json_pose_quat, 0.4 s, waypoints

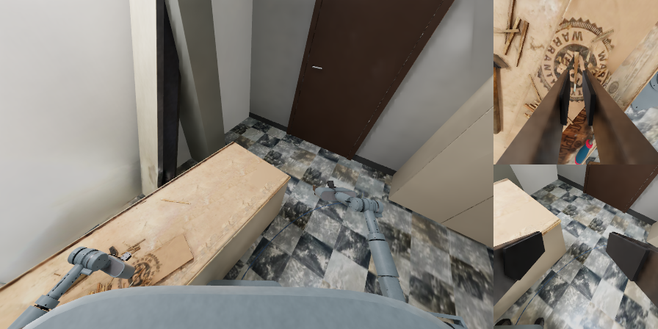R 635 -432 252, 74 -4 -67, -1 -100 5, 88. L 252 526 111, 7 -2 -100, -35 -94 0, 15. Base. Camera 72 0 1016, 69 0 -72, 1 -100 1
{"right": {"position": [0.635, -0.432, 0.252], "rotation": [0.023, 0.914, 0.006, 0.404], "gripper": 0.088}, "left": {"position": [0.252, 0.526, 0.111], "rotation": [0.005, 0.984, -0.176, 0.038], "gripper": 0.015}, "base": [0.000, 0.000, 0.000]}

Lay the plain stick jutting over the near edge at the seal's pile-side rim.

{"left": {"position": [0.210, 0.529, 0.081], "rotation": [0.036, 0.990, -0.069, 0.120]}, "base": [0.000, 0.000, -0.004]}
